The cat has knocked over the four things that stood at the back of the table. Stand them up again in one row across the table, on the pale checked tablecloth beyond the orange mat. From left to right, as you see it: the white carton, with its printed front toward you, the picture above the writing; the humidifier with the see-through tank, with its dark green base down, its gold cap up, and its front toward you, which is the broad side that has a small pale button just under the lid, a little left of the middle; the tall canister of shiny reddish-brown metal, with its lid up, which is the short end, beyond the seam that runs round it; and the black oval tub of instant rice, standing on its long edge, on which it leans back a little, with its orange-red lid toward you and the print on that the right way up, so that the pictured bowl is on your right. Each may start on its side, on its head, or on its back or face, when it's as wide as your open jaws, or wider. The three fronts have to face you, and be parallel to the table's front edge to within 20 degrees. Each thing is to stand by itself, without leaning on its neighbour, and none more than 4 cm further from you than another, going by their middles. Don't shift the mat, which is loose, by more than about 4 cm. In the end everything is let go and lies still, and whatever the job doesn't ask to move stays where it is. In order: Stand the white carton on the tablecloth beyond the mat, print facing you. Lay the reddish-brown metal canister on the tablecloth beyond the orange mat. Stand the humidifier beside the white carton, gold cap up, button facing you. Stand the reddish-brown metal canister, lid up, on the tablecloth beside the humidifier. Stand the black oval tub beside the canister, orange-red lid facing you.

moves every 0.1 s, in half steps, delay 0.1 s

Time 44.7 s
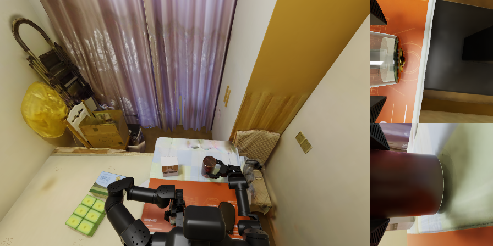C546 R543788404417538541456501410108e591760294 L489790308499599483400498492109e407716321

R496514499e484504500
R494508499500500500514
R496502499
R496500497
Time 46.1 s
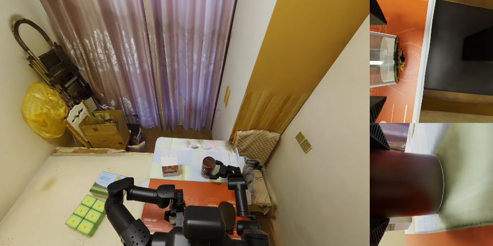C546 R542790404417538541456501410108e589761294 L489790308499599483400498492109e407717321

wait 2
R504498498 L500526498
R507498495 L501552494500502496500
R511494495 L499556488
R517492494 L497546490
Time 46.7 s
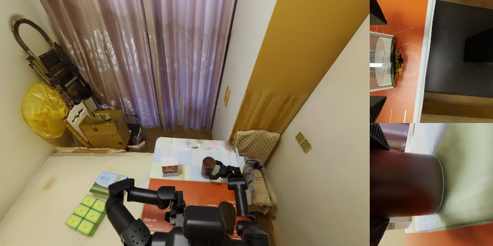C546 R543790403417538540457501410108e589761293 L490797308501599484400500493109e407719320

R523488491 L497538492
R529488488 L499532492
R538484483 L499528492
R546480480 L499526494
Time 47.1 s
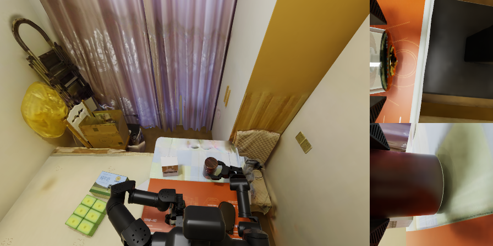C546 R547788401417538540457501410108e591761291 L490804306501599484400500493109e408722319

R552478479 L498520496
R556476477 L498514496
R546480480 L500508498
R534486486
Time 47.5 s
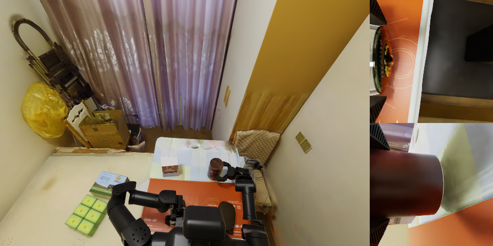C546 R556783397417538540457501410108e596761288 L490807305501599483400500493109e409723319

R517492492 L500502500500500500460
R510498497 L500502500500500500460
R504498500 L500500500500500500460
L500500500500500500460
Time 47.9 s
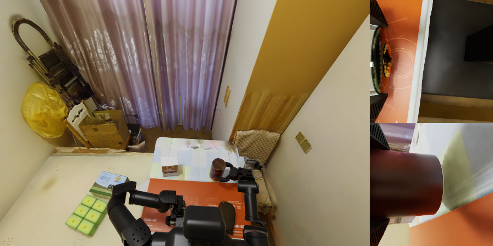C546 R559782395417538541456501410108e597761287 L490808305501599483400500493103e409723319

L500500500500500500460
L500500500500500500460
R502470498502496500500 L500492500
R498442496506494497500 L500482500
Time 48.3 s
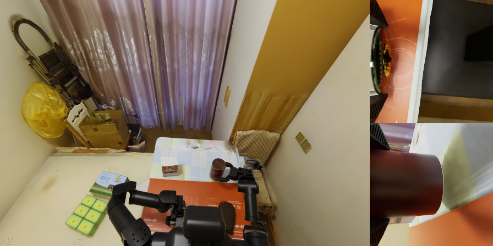C546 R559782395417538540457501410108e598761287 L490808305501599483400499493103e409723319

R489426493511492493500 L500474502
R482430484513488490500 L501470508
R477432479515486490500 L501468506
R486456488509492495500 L501478506
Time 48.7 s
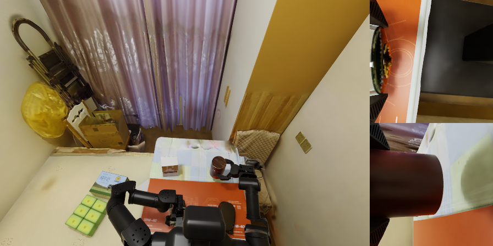C546 R557768392416539537464509407108e600760288 L489803305500598482400499493103e408722319

R480462482511490493500 L507480511496492497490
R470458471515484488500 L512478517489486493490
R466456470517484488500 L513480525493486491490
R464462468519482488500 L516474530489484489490
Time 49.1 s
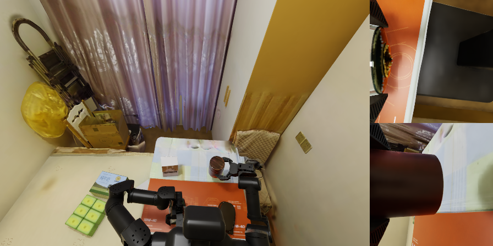C546 R552759388415541533473520406108e601759288 L491800306505597477401502487103e407720319

R459464461522480485500 L522466532482480486490
R468476470517484488500 L516474534491482489490
R466482466517484488500e520492496 L514474532491482489490
R457480461520480485500e524490495 L520464532482478486490
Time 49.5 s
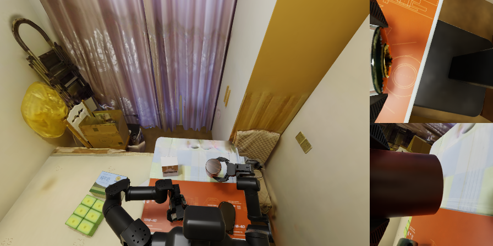C546 R544752381415545528487534407108e603759288 L495795310516594468404508475103e405719317

R466484468515484488500 L514474531489484491490
R466488470515486488500 L514474532489484489490
R457486461520480485500 L522464532482478484490
R466490468515484490500 L512474533489482489490
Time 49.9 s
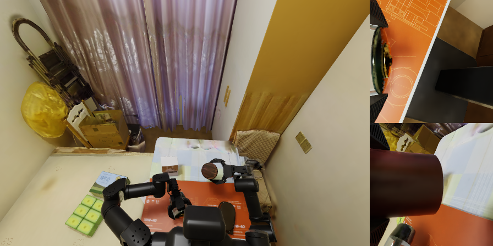C546 R537749374416550523503546411108e606757287 L499789315528587460409512461103e403718316

R466494470515486490500e524488499 L512474531489484489490
R457496461522480485500e530484500 L520464534482478486490
R466496468515484488500 L512474533489484491490
R466500470515486490500 L510472533489484489490
